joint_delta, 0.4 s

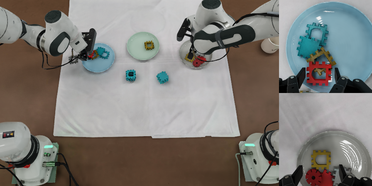R joints 13 25 15 -122 -12 145 -26, 499 -249 59, 0 0 -100, 90 -44 0, 75. L joints 9 30 -26 -131 18 166 70, 527 317 26, 10 -17 -98, -98 17 -13, 63. Camera -86 26 1031, 34 1 -94, -1 -100 -2

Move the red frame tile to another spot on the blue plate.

R500500500500500500500499 L507491491500502492495467
